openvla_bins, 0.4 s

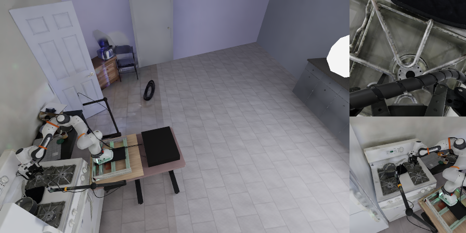R -1383 606 1866, 13 84 53, -86 36 -37, 70. Camera 1767, 0 -71 -70

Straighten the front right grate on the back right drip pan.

128 130 129 136 125 132 244
